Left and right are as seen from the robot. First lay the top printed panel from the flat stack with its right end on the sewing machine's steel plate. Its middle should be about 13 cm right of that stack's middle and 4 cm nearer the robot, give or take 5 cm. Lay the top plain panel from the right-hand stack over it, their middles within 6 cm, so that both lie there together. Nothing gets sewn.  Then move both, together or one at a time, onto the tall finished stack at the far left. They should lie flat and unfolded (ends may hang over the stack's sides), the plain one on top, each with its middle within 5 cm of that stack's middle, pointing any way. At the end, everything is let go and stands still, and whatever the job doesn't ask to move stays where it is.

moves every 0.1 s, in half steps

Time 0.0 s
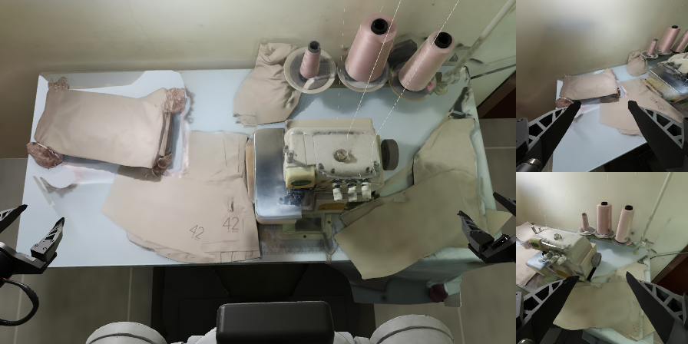C575 R604699288467559574592502539082e591701181 L400698284526557578595499469083e420700177

L513506509496514502500
L525514518490528503500
L535520524486538507500e423436509
L538520528483542509500e413422517
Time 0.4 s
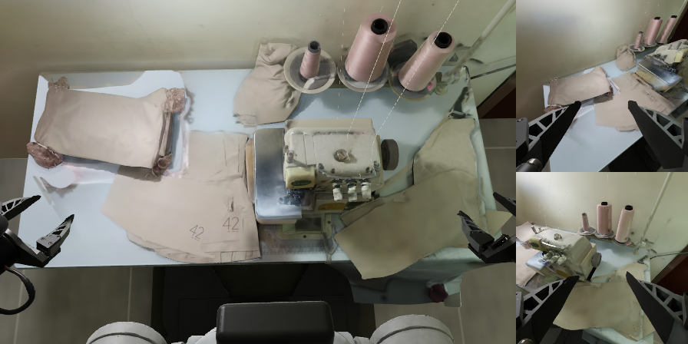C575 R604699288467559574592502539082e591701181 L405700288539563567587500450083e410693180

L542528531481546511494
L546528535481552513494
L550528539483556515494e411408575
L552528541485558519500e419396589
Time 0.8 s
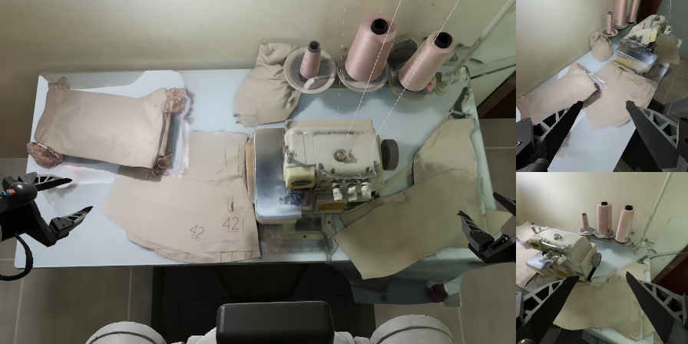C575 R604699288467559574592502539082e591701181 L415705295553573543562501422076e393677193

L552536535483558521500
L554534535485560523500
L554532535489562523495
L554530533493562524495
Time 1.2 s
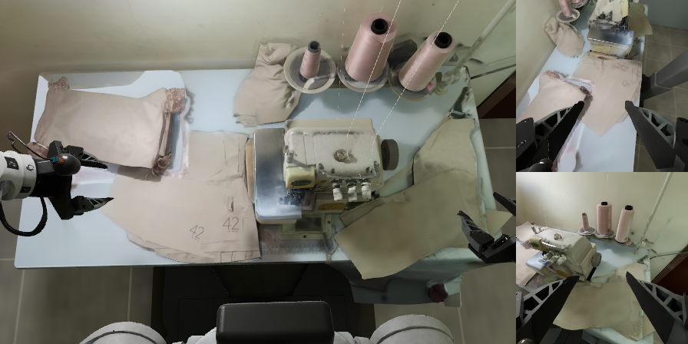C575 R604699288467559574592502539082e591701181 L426711302553584513523500403072e384658215

L552532529497560524495
L553534523497560524500
L551536515499560522500
L550536509501558520500
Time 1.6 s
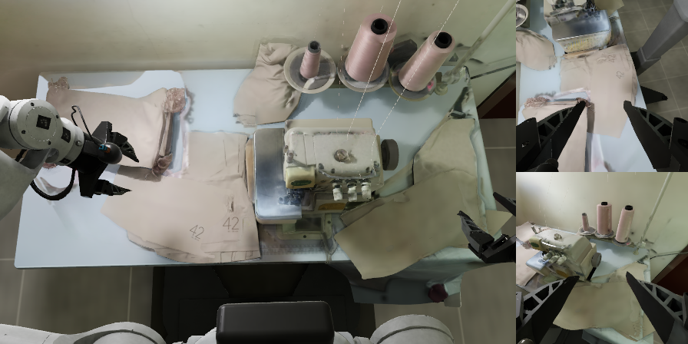C575 R604699288467559574592502539082e591701181 L437717307540591493480501402068e387643238

L548538499503556518495
L551538491505556518495
L555540481505560516495
L560540476507564514500
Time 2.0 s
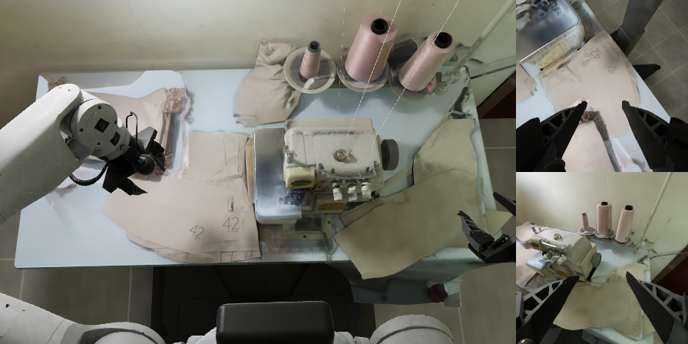C575 R604699288467559574592502539082e591701181 L447725305523596484441500419062e393637252

L560544470509564513495
L562544464511566511500
L563544458511566509500
L563544456511564509500
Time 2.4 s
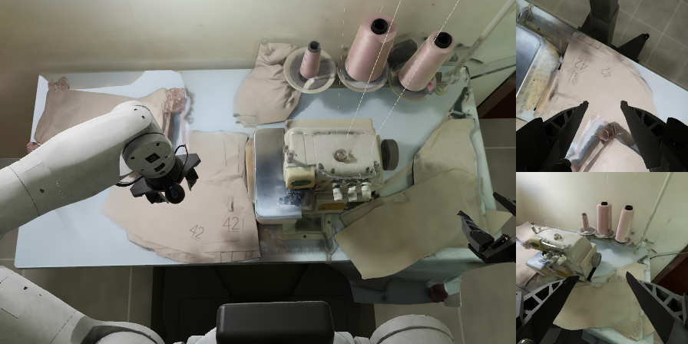C575 R604699288467559574592502539082e591701181 L458734299508599486411500454058e400636261

L561544454512562507495
L559544451510562503495
L555542453510558503495
L551540455510554501500e546492541
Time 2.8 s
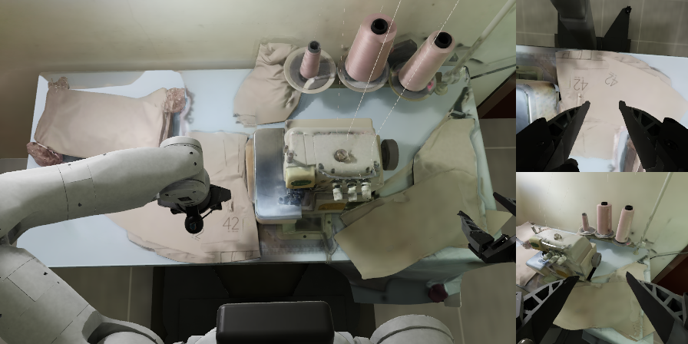C575 R604699288467559574592502539082e591701181 L470743291501600494400500495053e407636269

L547534459508548498500e546490537
L536530462508542500500
L532524470506534500500
L526522471504528500500
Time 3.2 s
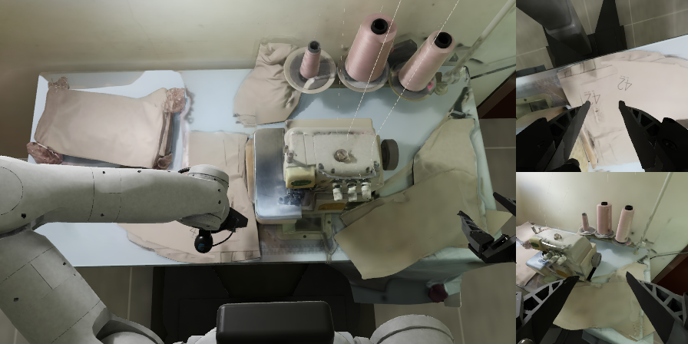C575 R604699288467559574592502539082e591701181 L477748285500600500403500523052e414635275

L513512485502514500500
L505504490e514490507
Le510488503
hold
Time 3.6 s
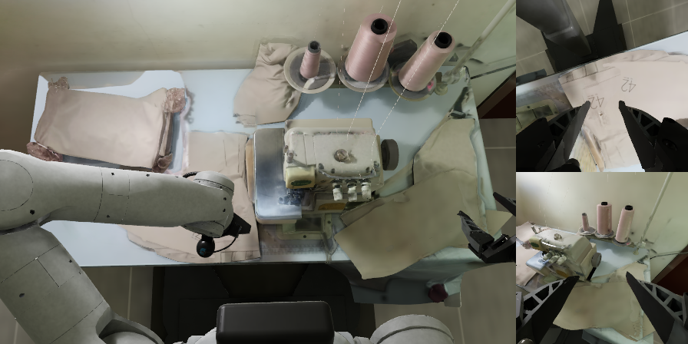C575 R604699288467559574592502539082e591701181 L478749283500600500404500526052e416635277

hold
hold
L502516504
L502530506
L500546506
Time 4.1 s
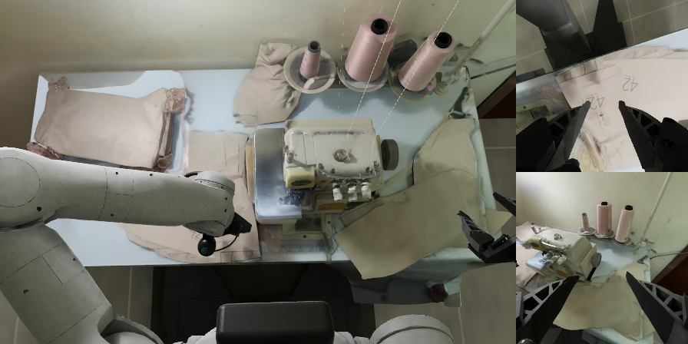C575 R604699288467559574592502539082e591701181 L479753285500600501404500526052e418637278

L502552506e537510524
L500550504e543502525
L498542506
L498532506
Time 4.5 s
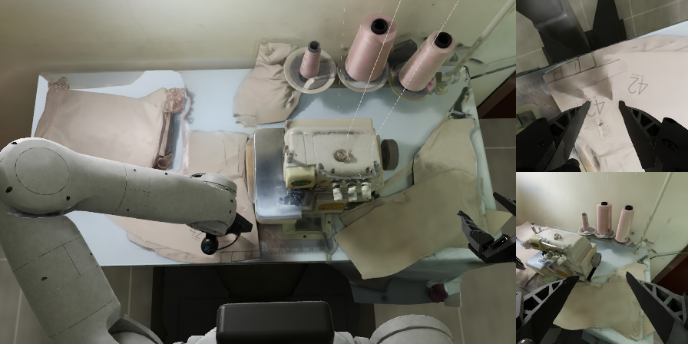C575 R604699288467559574592502539082e591701181 L479761286500600500404500526052e424638282

L498526500
L500518498e531488512
L500514498e537480512
L496506506502502502460
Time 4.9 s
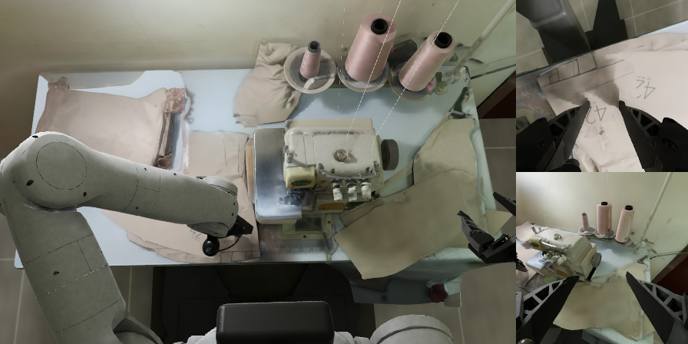C575 R604699288467559574592502539082e591701181 L479765285500600500404500526045e428638284

L496502506502502500460
L498502502500500500462
L496502500500500502480
L496502500500500502491
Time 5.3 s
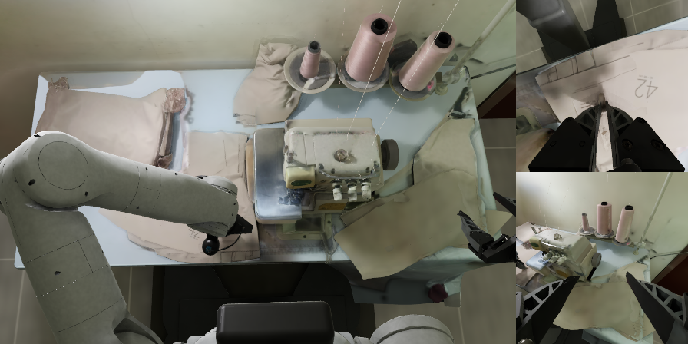C575 R604699288467559574592502539082e591701181 L479765286500600500404500527009e429638284

L496502500500500500491
L498502500500500500491
hold
hold
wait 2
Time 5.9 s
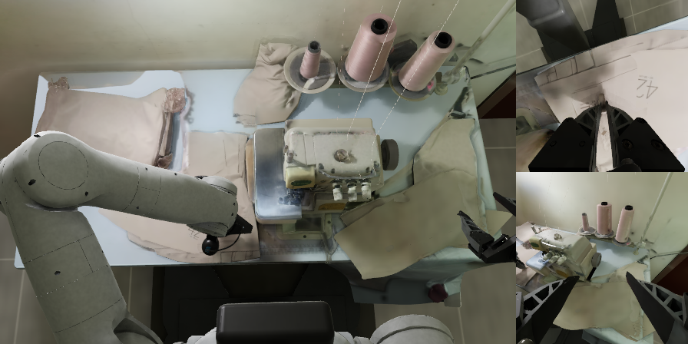C575 R604699288467559574592502539082e591701181 L479765286500600500404500527009e429637284

L502480500500498500491
L506462500500496500491
L516440505500494498491
L520428507502494498491e499446482
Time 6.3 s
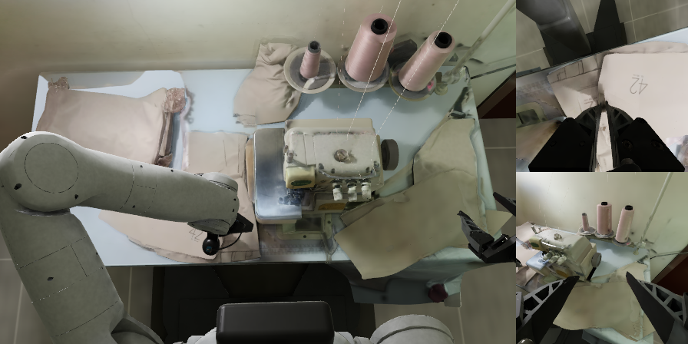C575 R604699288467559574592502539082e591701181 L480758285500600499403500523009e428633282

L521422509502494498491e497442478
L521420509502494500491
L525424510504494498491
L530428508504494498492
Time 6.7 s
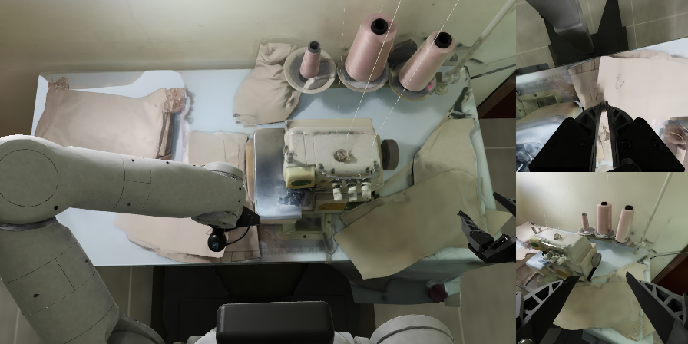C575 R604699288467559574592502539082e591701181 L483743286499600499402499517009e428623278

L540432508502490498491
L552434509502490498492
L567436514504488498491
L577438515504486498492e538486506
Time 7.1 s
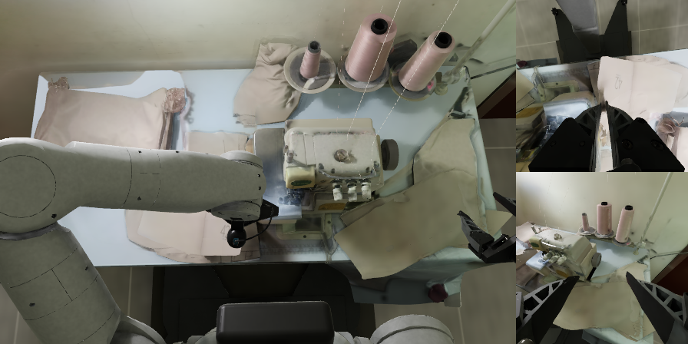C575 R604699288467559574592502539082e591701181 L494731287499600499400499507009e432618277

L579448513502488498491e541494510
L578460509502488498492
L562480506502492498491
L550492503500496498492
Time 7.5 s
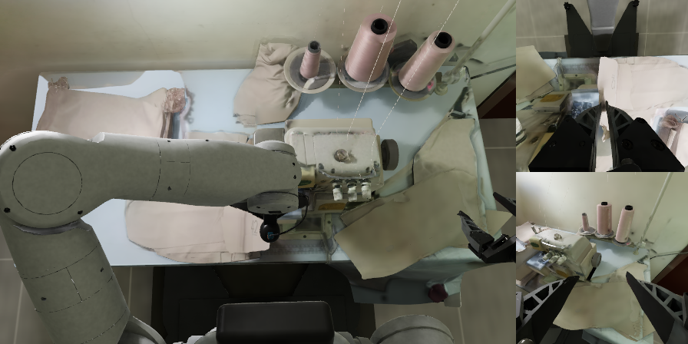C575 R604699288467559574592502539082e591701181 L506725289500600500400500499009e440617279

L540504502
L538510502502498498491
L528516500
L522516499
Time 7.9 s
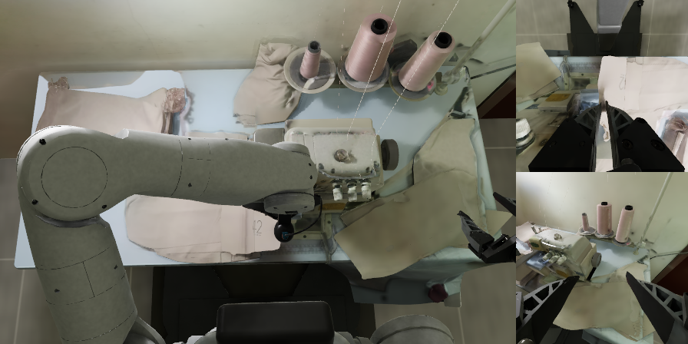C575 R604699288467559574592502539082e591701181 L512727289500600500400500497009e446619282

L512524501
L506532500
L502540498
L502544498
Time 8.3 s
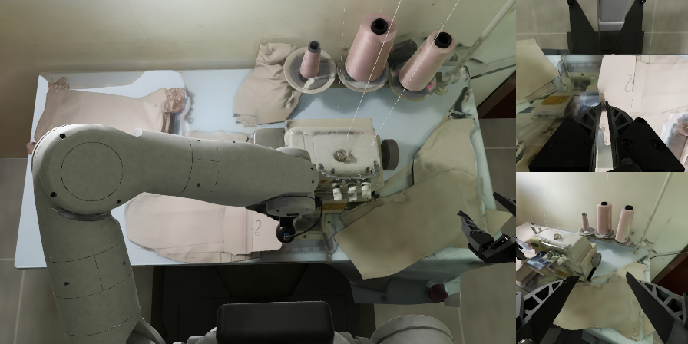C575 R604699288467559574592502539082e591701181 L513734289500600501400500497009e448622284

L502540496
L502532496
L504516498498500500520
L504504500500500500520
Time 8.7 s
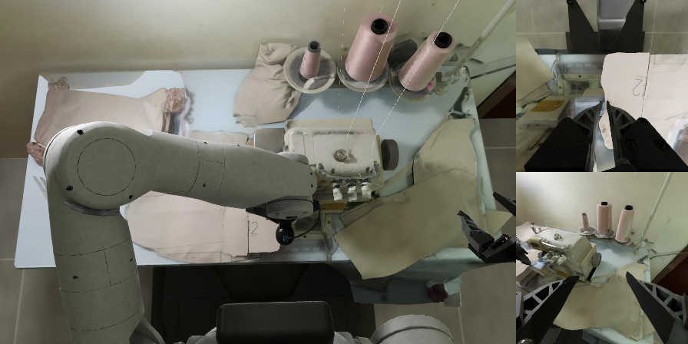C575 R604699288467559574592502539082e591701181 L513739289500600500400500497019e450626285

L504498500500500500516
hold
hold
hold
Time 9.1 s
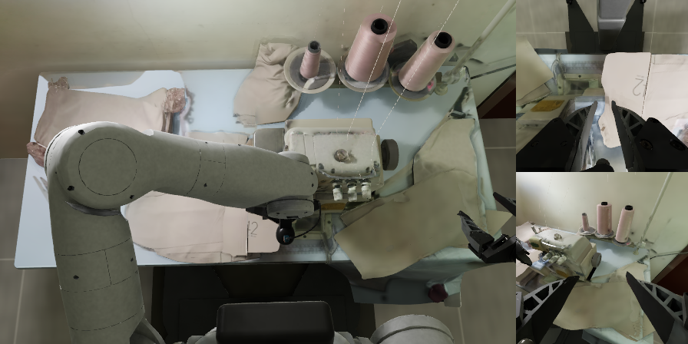C575 R604699288467559574592502539082e591701181 L513739289500600500400500497028e450625285

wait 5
R510514505498502498500 L502484498
R521530509496502498500 L502468496
R529544512494502498494e517476487 L502462494
R533552514492504498494e521468483 L502464492
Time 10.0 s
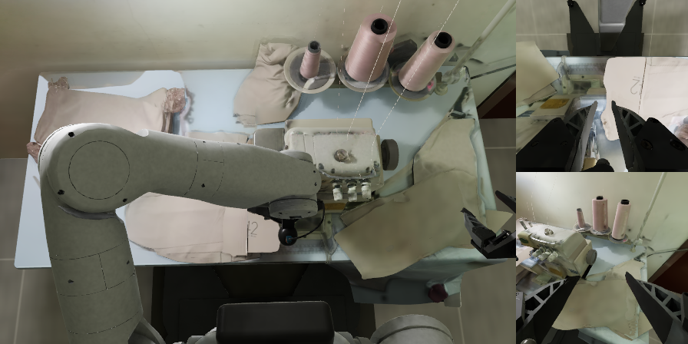C575 R609705290470561573593501537079e592699181 L514734288500600500400500497028e450623284

R537562512488504497493 L515478487500496500500
R539564514490504497500 L527492484502492500500
R545568517490504495493 L545500477500488500500
R545570519490504495495e527482512 L560500472500484500500
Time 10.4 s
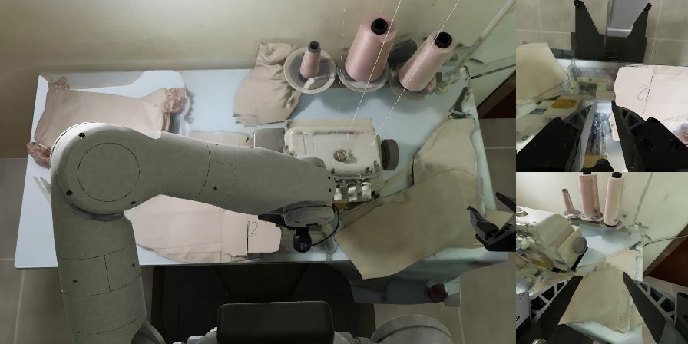C575 R617718294475567570594500534071e596696182 L521731284500600500401500489028e455622284

R547570521490504497493e529482516 L572500470500482500507
R545574517488504497495 L576502466500482500507
R547572517488506497493 L574506468498482500507
R545568519488504497495 L570510470498484500500
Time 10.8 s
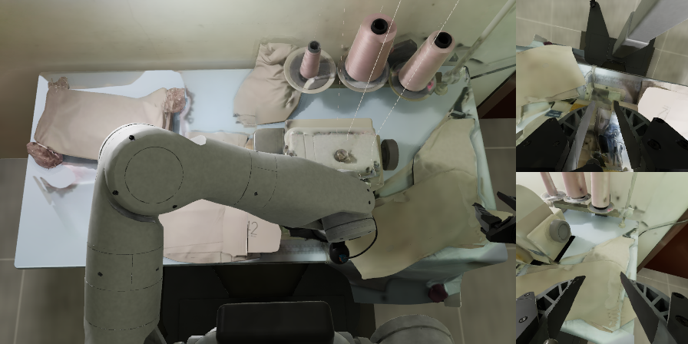C575 R627732297479573565595501531062e602694186 L536732279500600500403500475037e468626284

R543564519490504495494 L572530472500482500505
R539560518492504496500 L574548470500482500500
R533554514492504498495 L572562468498484500500
R533548514492504498500 L568570472498484500500
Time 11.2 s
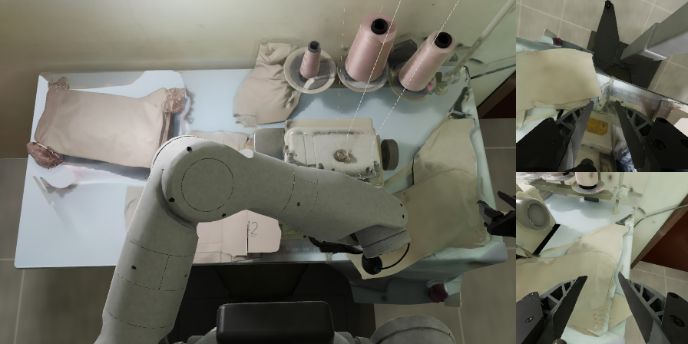C575 R635743301483577561596500528056e606694192 L550741274501600501407501463041e481635283

R527538512494502498500 L556564475498486502500
R519532509496502500500 L545552479498488502500
R512518505 L523528487500494500500
R504506500 L506512494
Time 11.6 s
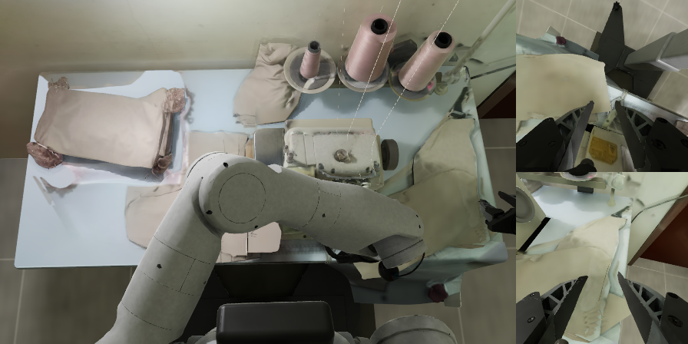C575 R638749302484579559596500527055e607694195 L558749271500600500410500457041e490643281

L498504500
L498504500
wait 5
R500512502 L500514500500500498500
R500524502 L500528500502498496500
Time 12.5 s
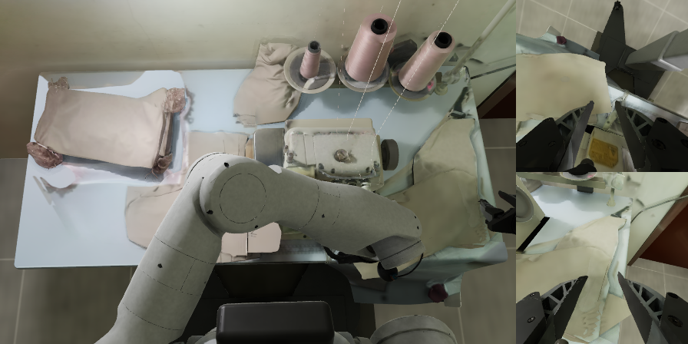C575 R638750302484579560596499527055e607694196 L558751271501600501410502457041e490645281

R498536502 L500542496502498494500
R500542502498498500500 L500550494502498492500
R498540502 L498548494e508514496
R500536502 L496542494500500498500e512508493
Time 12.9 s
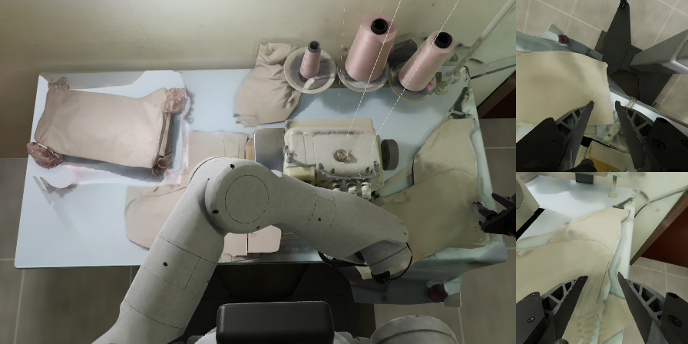C575 R638757303484579559596499528055e607696197 L559760270506600503411507455041e490649281

R500528502 L498528500
R498526498 L498522500
R498520500 L500518500
R498516500 L500514500
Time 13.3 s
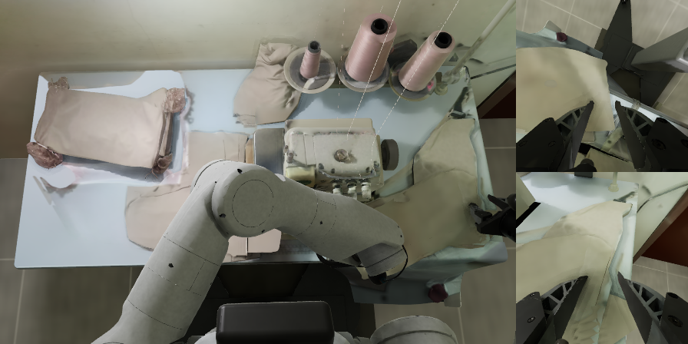C575 R638761303483579559596499528055e606697198 L558764271506600504411507456041e492651281

R498508500500500500460 L500508498498500500460
R498504500500500500460 L502502498500500500460
R498502500500500502460 L500500500500500500473
R500502500500500502477 L500500500500500500491
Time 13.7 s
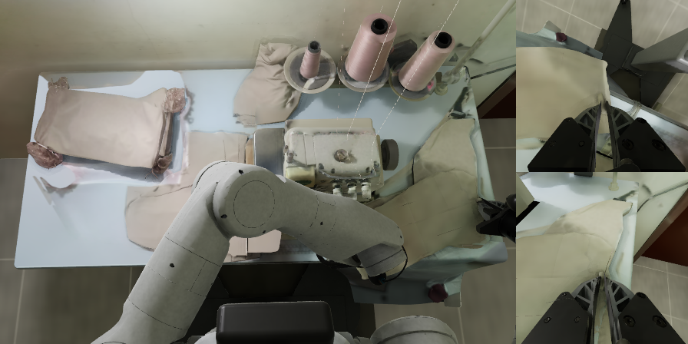C575 R639762303483579559596499528008e606697198 L558765270506600503411507456010e492652280

R498502500500500500492 L500500500500500500491
R498502500500500500492 L500500500500500500491
R498502500500500500492
hold
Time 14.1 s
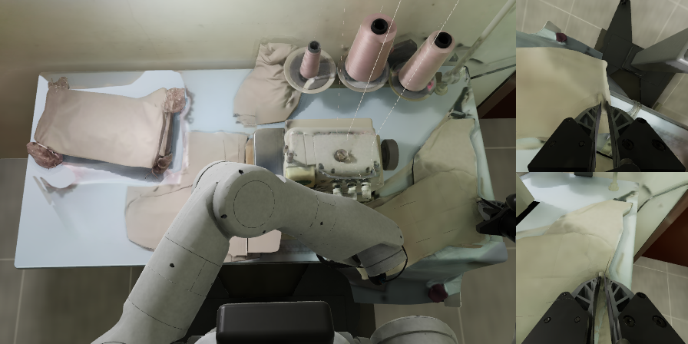C575 R638762303483579559596499528008e606697199 L558765270506600503411507456010e492652280

hold
hold
hold
R498496494500502502492 L500472500
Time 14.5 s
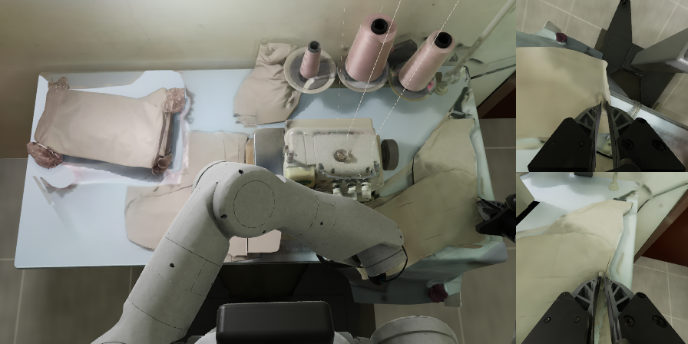C575 R638762303483579559596500528008e606697198 L558764270506600503411507456010e492651281

R495492488 L500446500498502502491
R493484480500504504492 L504420502498506502491
R489482475500508506492 L506408504500508500491
R484476463497512512492 L506390504502512500491
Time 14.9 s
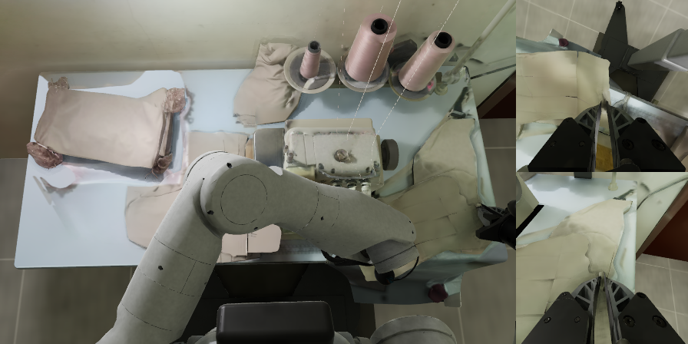C575 R636760298483579559597504523008e603697193 L558749270504600502408505460010e489641281

R479470451497516516492 L502380504500516502491
R473464442497520522492 L498374504500518502491
R466462436496522526492 L494372504502520500491
R462454438498522530492 L484378501502522500491
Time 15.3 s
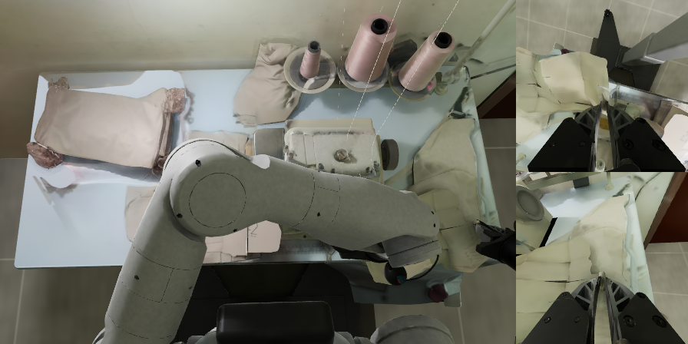C575 R629753286477577559597522508008e596697184 L557725269503600500404503473010e484626279

R457450441500522532492 L476386503502520500491
R455446443500522536492 L468392502502520500491
R449444443502524540492 L464394500502520500491
R445442449503522542492 L456400499502520502491
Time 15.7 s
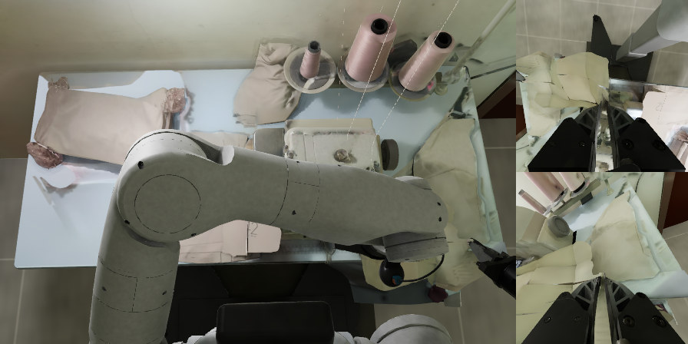C575 R618742274466569564587550493008e587696174 L550704269501600500401501488010e474614276

R439442452505520544492e464458440 L452406499500518502491e448428461
R434448462505518542492e478430433 L444418499500514500491e443426454
R430462460502514538492 L435426508506510502491
R412468471504508538492 L418438505504508502491
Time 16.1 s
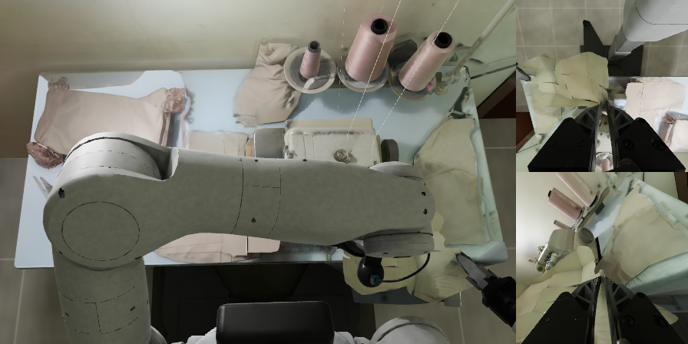C575 R604731267455552572566574487008e579687163 L538688269499600500400499498010e461602269

R401468482506506538492e456458459 L410444501502506498491
R385470487508506541493e442466462 L390450501500504498491e387458445
R373470486508506541493 L376452501500504500491e378462431
R364472490508504537493 L365456506504502500491
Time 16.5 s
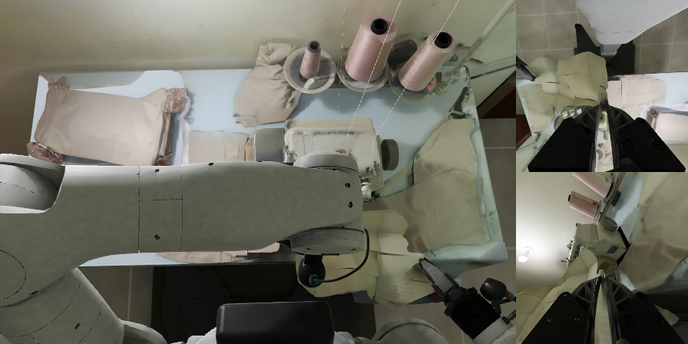C575 R580725265446534577541590489008e566681156 L515679269499600500400499502010e439597260

R364472494510504535493e425462473 L364462502
R370478496508504529492e441448474 L370474502e372518426
R374488490503502522492 L376482501e385524419
R379492509503498514492 L379488511
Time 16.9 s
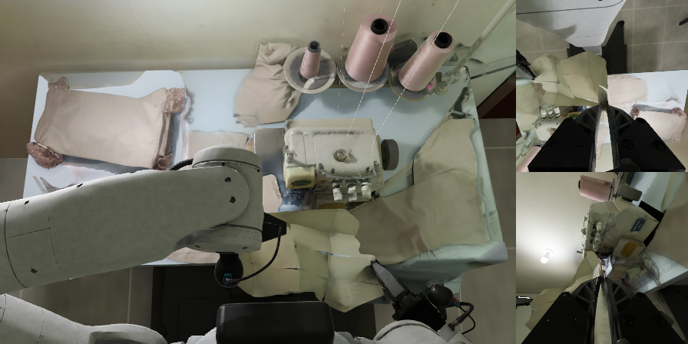C575 R555722264443520580524597492008e553675152 L488674269499600500400499503010e415601247

R384494525503498510492 L387494521
R389492547504496508492e478512505 L392500536500496498491
R394492562504494506492e495532512 L395500546500492498491e451522423
R406488562504492504492 L409498547500490498491
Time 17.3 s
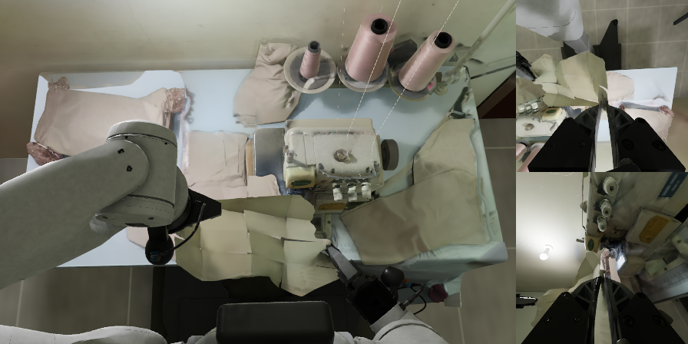C575 R533722273440518578520598493008e548678154 L467675277500600499400500501010e401609236

R420490561504494504492 L421492545502490498491
R439490552504494504492e521550521 L428522536502492500491e480514465
R451490543504494502492e539544518 L428548530502490500491
R460496532502492500492 L431588518498492498491
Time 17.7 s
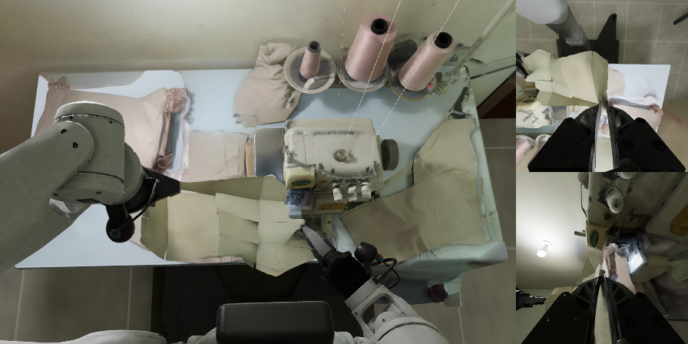C575 R521722283437516576519598495008e550687158 L451681285499600501400499495010e396614229

R466494530502492500492 L433618514498494498491
R481496523e537528516 L452634501e466568498
R489496515e548516509 L470632494e478552501
R492502504500496500492 L482634493496498500491
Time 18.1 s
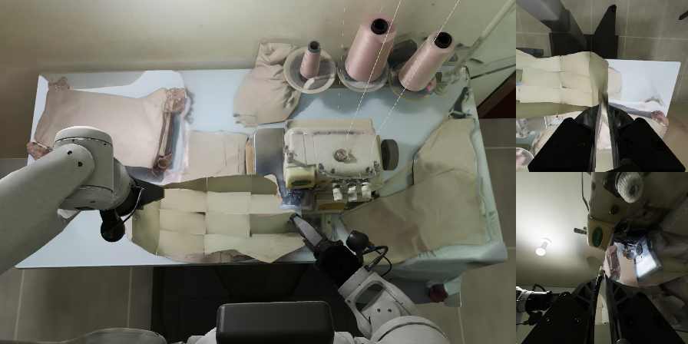C575 R518721287435516574519598496008e556692160 L441707288499600502400499493010e389627230

R496500502 L494644492
R498500502 L507650484494498498491
R500500502e534502504 L515648479494500500491
Re540500502 L519634479494502502491
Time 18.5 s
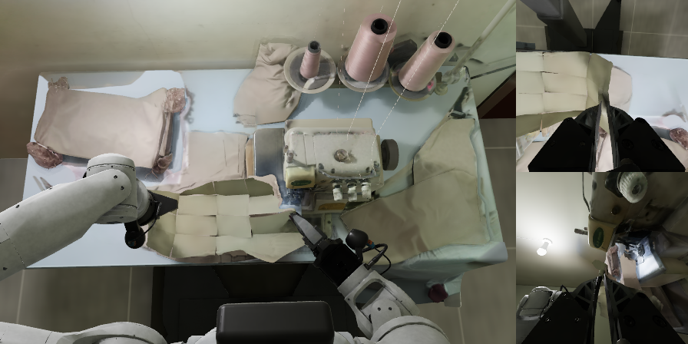C575 R517721288434515574519598497008e559693161 L443735288501600503400501491010e390633240

R496502498 L519620481494502502491
R498502502 L511612485494502502491
R500504502 L503606488
R502506502500498498492e528500504 L499584490
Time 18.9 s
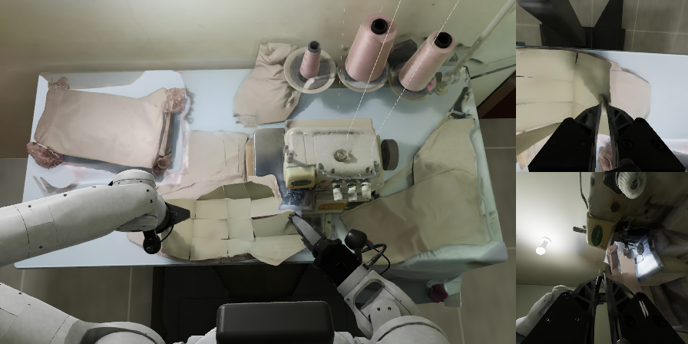C575 R517721287434516573519598497008e560693161 L445756286500600501400500492010e395637254

R500506500500498496492e528498504 L497562490e512530531
R500518500498500492492 L498532496e505518514
R498530502497500488492 L498514498
R498546502497500484492 L498504502
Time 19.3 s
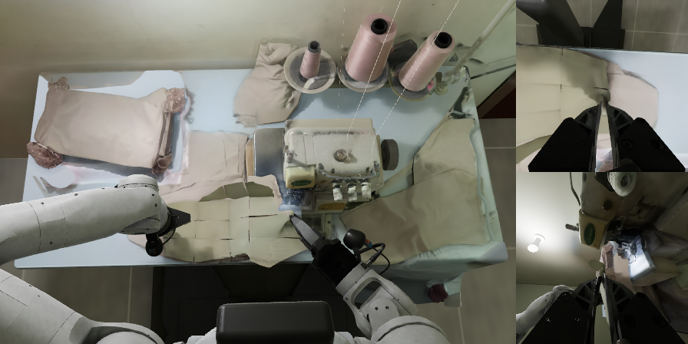C575 R517726288435521573526596496008e563693162 L444762286500600500400500492010e396640258

R498556502497498482492 L498502502
R498552502497498484492 L498502502
R498544504497500486492
R498524502498500492492 Le506492506
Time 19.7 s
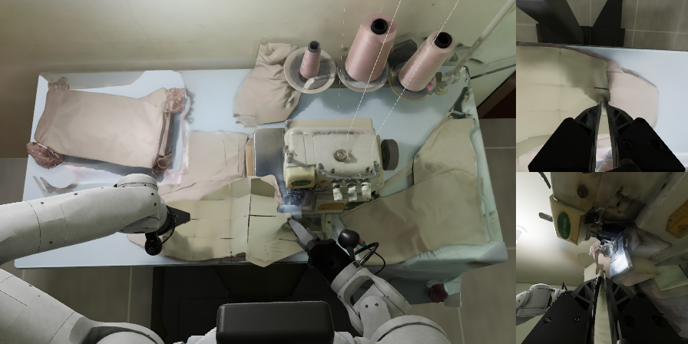C575 R516736288437530572537593494008e564695163 L444763286500600500400500492010e396640258

R500506502 Le506492506
hold
hold
hold
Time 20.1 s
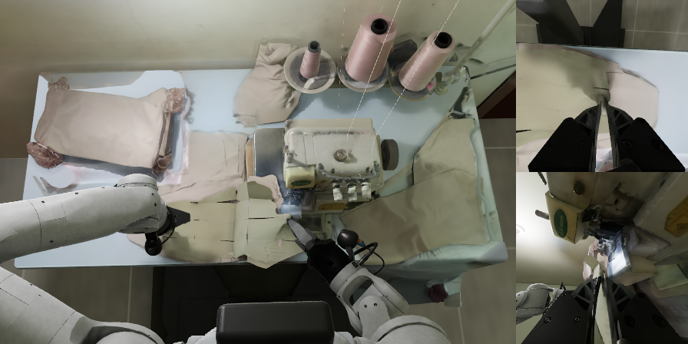C575 R516736288437530571537593494008e564695163 L444763286500600500400500492009e397640258

hold
hold
hold
hold
